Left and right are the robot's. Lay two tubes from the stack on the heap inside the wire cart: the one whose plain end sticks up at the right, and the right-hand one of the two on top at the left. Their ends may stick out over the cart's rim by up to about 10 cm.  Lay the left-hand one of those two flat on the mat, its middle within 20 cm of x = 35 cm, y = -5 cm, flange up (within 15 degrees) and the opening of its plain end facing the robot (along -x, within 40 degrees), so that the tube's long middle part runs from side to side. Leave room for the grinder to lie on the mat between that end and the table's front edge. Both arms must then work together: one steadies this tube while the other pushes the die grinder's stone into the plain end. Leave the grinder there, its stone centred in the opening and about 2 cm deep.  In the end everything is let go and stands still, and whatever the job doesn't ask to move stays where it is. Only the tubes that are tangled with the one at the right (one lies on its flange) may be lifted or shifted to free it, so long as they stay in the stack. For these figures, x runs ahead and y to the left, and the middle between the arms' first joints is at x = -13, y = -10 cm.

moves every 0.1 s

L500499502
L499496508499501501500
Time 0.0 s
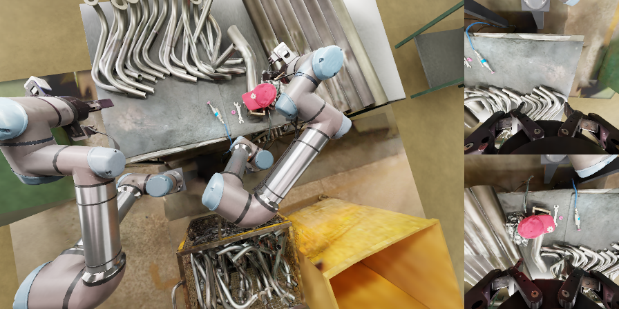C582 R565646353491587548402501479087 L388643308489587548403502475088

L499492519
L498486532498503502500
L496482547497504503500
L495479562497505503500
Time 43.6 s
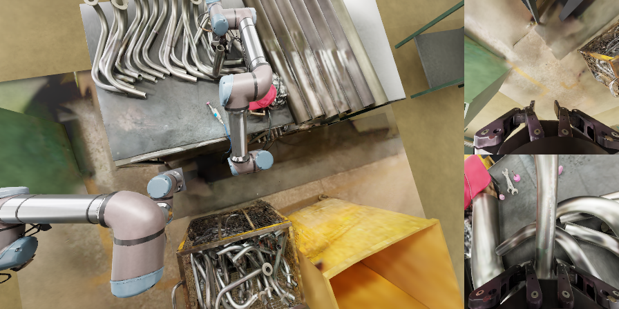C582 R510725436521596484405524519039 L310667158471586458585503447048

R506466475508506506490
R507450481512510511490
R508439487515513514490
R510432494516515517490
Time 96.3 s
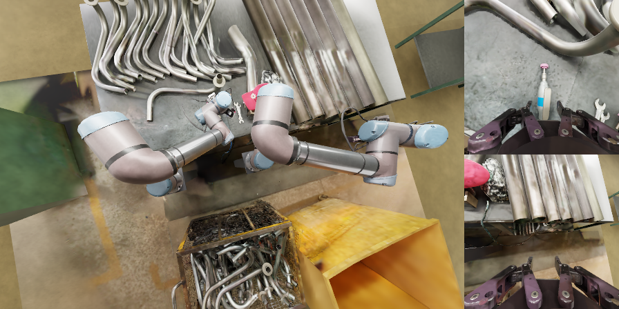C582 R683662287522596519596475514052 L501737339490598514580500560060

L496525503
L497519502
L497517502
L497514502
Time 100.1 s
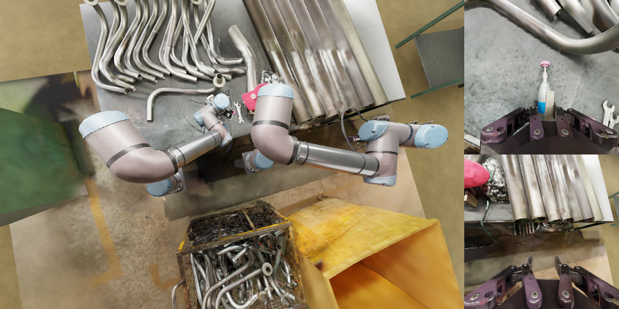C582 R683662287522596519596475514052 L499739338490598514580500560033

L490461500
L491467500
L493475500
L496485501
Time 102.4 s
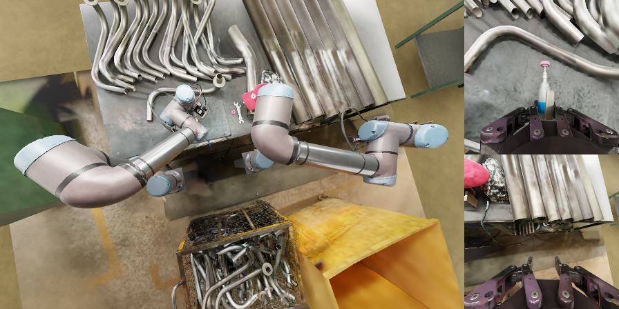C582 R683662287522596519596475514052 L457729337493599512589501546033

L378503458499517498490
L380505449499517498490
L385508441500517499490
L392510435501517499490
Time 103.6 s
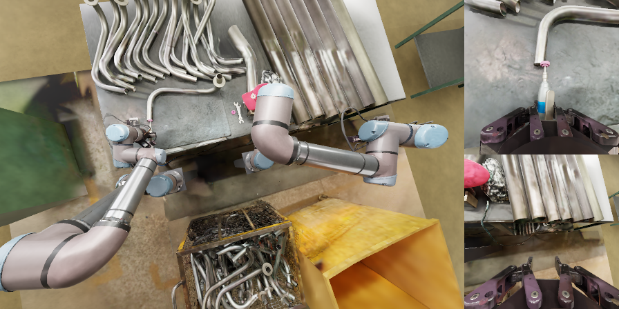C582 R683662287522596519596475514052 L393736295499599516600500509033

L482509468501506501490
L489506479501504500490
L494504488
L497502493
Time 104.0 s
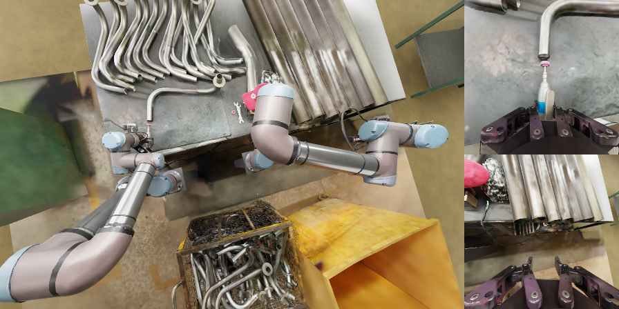C582 R683662287522596519596475514052 L389738290499598517600500505033

L499501496
L500501497
L500501498
hold
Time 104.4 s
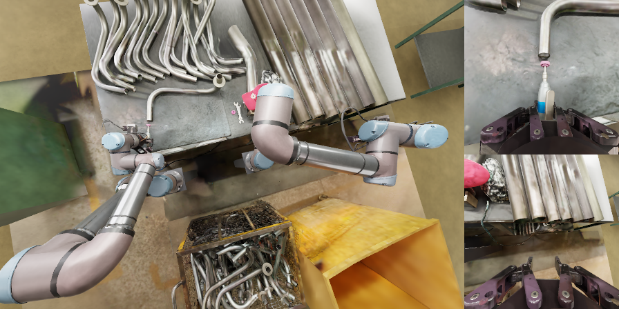C582 R683662287522596519596475514052 L389738289499598518600500504033

R500500502
R500500508500498501500
R500500518500497501500
R501501531500494502500
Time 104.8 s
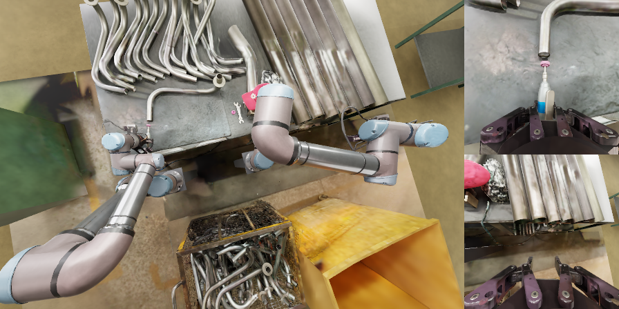C582 R683662288522596519596475515052 L389738289500598517600500504033

R500502545500492502500
R498504560500490503500
R495505575500488503500
R490506589500486504500
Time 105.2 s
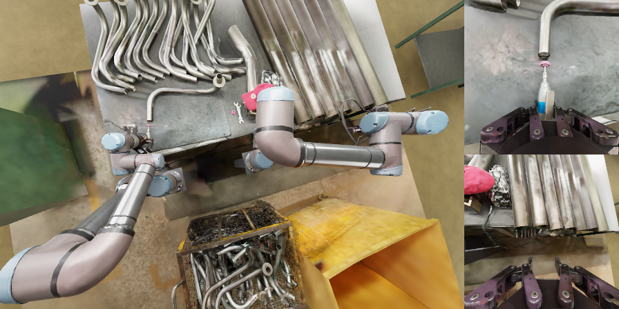C582 R682663302518596521595478523052 L389738289500598517600500504033

R483508602499484504500
R475510615498482505500
R464512626498480505500
R469510600498484504500
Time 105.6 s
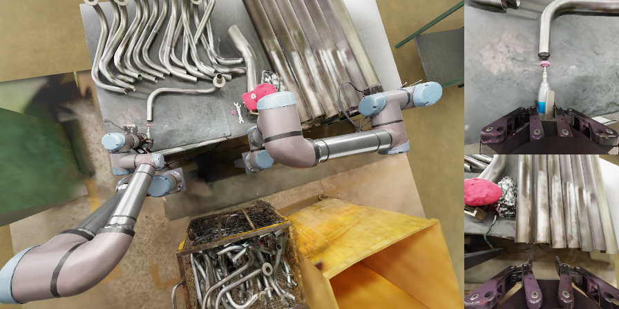C582 R677665328511597522591482536052 L389738289500598517600500504033

R458512607498483504500
R444514615497482504500
R453512592498486503500
R436515605497483503500
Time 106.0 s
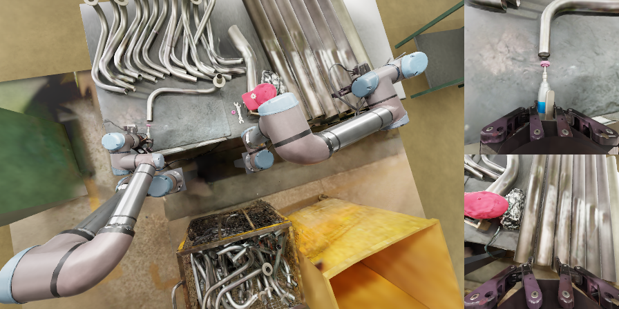C582 R666668353504598521586486549052 L389738289500598517600500504033

R418519614497481503500
R430515592497485502500
R409519603497482502500
R430515575497487501500
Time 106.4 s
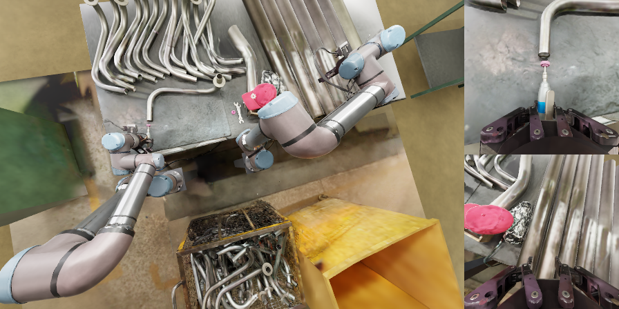C582 R649672378499598519579489561052 L389738289500598517600500504033

R406519586497484501500
R380524595496481501500
R398520577497484501500
R371525582496482501500
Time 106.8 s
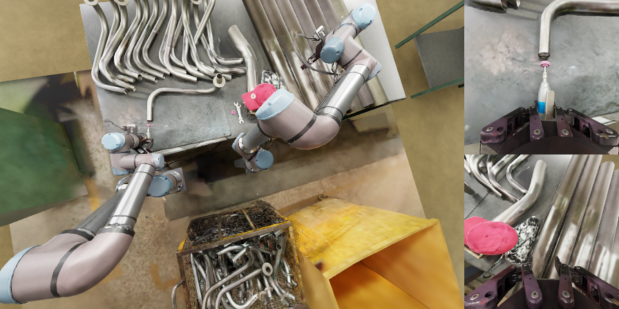C582 R625677398496599516569491571052 L389738289500598517600500504033

R402519558497487501500
R373525562496484500500
R402519545497488500500
R369525548496484500500
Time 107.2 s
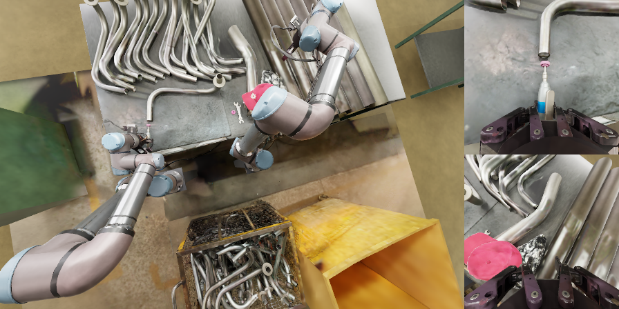C582 R601682412494599512561494579052 L389738289500598517600500504033

R398520535497488500500
R365526535497484499500
R395521525498488499500
R362527522497485499500
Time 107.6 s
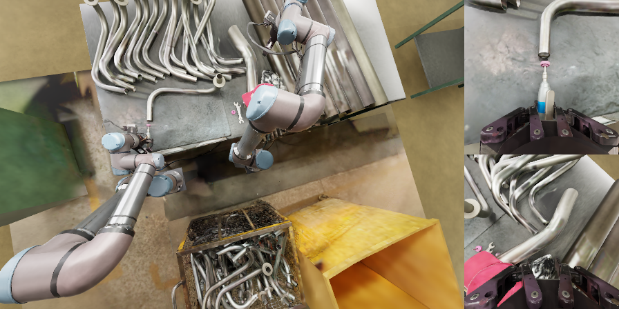C582 R570688422493599509550496586052 L389738289500598517600500504033

R393521514498488499500
R360528509497485499500
R392522504498489499500
R362528496497486498500
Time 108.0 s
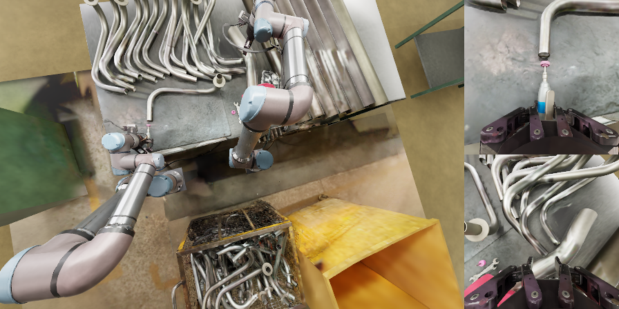C582 R544693425493600506542497591052 L389738289500598517600500504033

R394522495498489498500
R365528484498486498500
R397522485498489498500
R371528473498487498500
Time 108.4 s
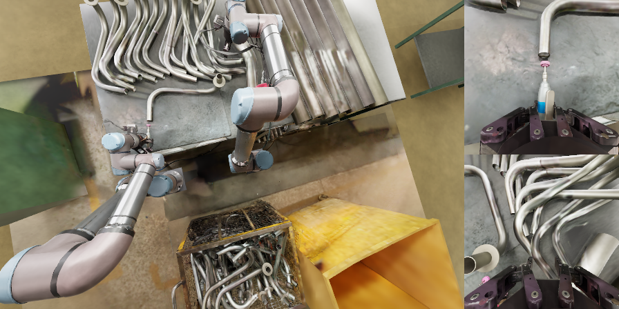C582 R512699423494600503531499595052 L389738289500598517600500504033

R401522477499490498500
R378528464499487498500
R363532451499486498500
R387527457499488498500
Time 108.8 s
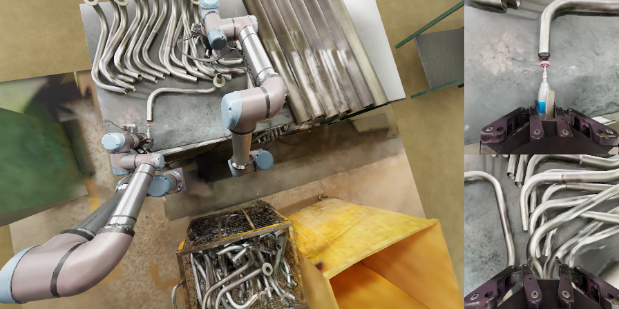C582 R483706415496600502521499598052 L389738289500598517600500504033

R378530446499487498500
R378531437499487497500
R404525448499489498500
R403526441499489498500
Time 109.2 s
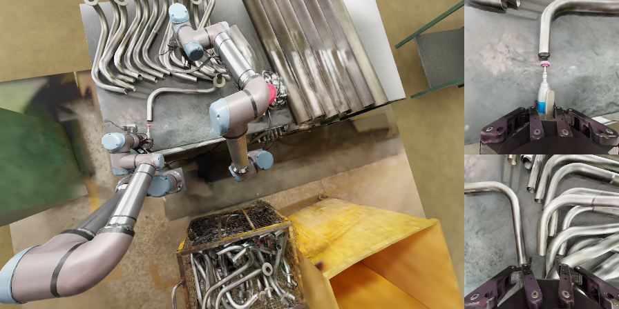C582 R458712403497600500512500599052 L389738289500598517600500504033

R407526438499489498500
R410526435500490498500
R418524436500490498500
R432521444500492498500
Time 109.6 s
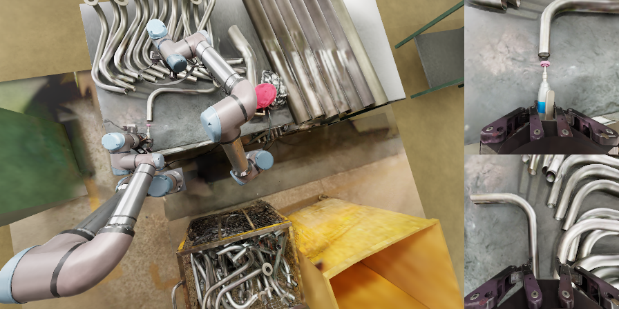C582 R434718387499600500502500600052 L389738289500598517600500504033

R450516458500494499500
R468511472500496499500
R482506484
R490504492
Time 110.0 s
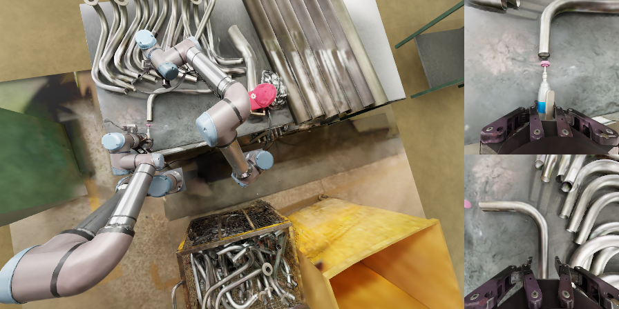C582 R425721379500600500498500600052 L389738289500598517600500504033

R495502496
R497501498
R499501499
hold
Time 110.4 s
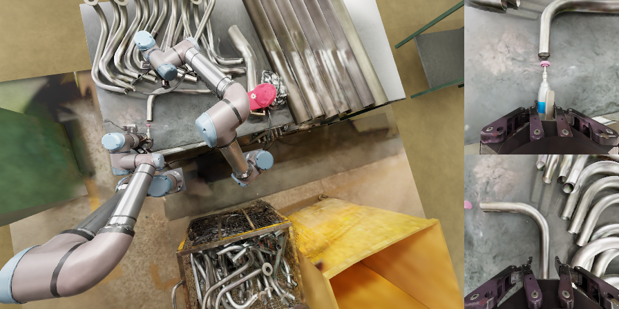C582 R424721379500600500497500600052 L389738289500598517600500504033

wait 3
R499506501 L500501501
R497512501 L500502502
R496517502 L500503503
R495521501500499500500 L500503504
R495520501 L500503504
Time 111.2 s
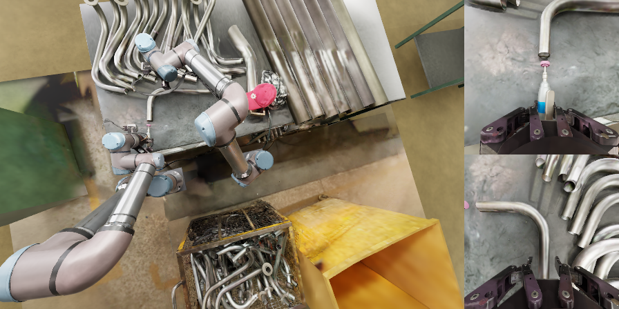C582 R423725379500600500497500600052 L389739289500599517600500504033

R495522501 L500504504
R496522500 L500504505
R496522500500499500500 L500504505500499500490
R497522500 L500504505
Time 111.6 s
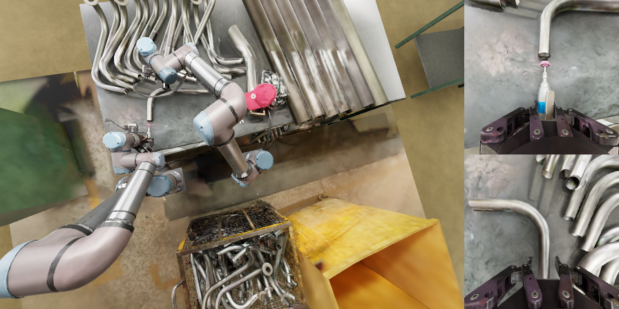C582 R422730379500600500497500600052 L389740290500599517600500504033

R497521500 L500504505
R498517500 L500503504
R499515500 L500503505
R499514500 L500503505
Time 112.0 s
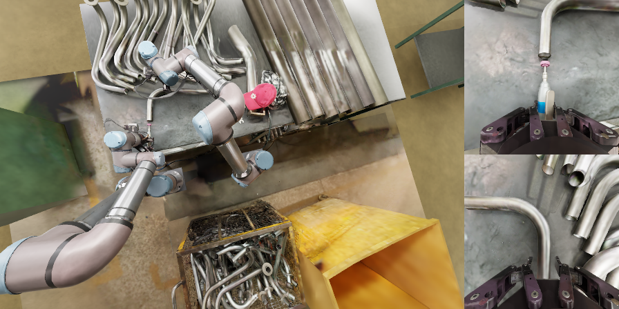C582 R421734379500600500496500600052 L389741291499599517600500505033

R500513500 L500503506
R500513500 L500503506
R500512500 L500503505
R500512499 L500502505
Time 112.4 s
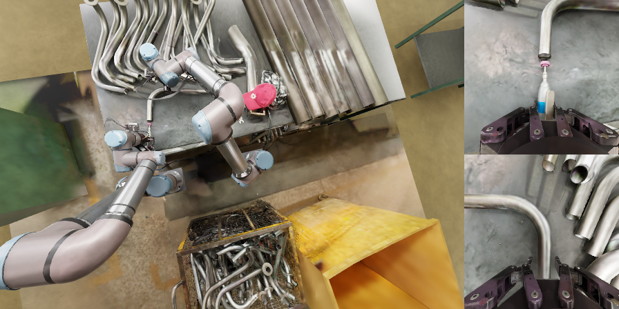C582 R421737379500600500496500600052 L389742292499599517600500505033

R500509499 L500502504
R501508499 L500501504
R501507499 L500501504500499500490
R501507500 L500501504
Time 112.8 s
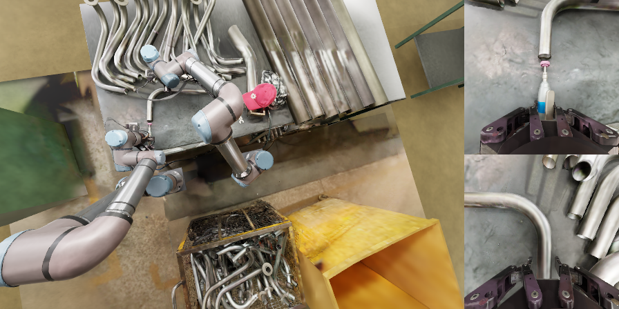C582 R421739379500600500496500600052 L389742293499599517600500505033

R501507500 L500501504
R500507500 L500502503
R500507500 L500501503
R501506500 L500501503
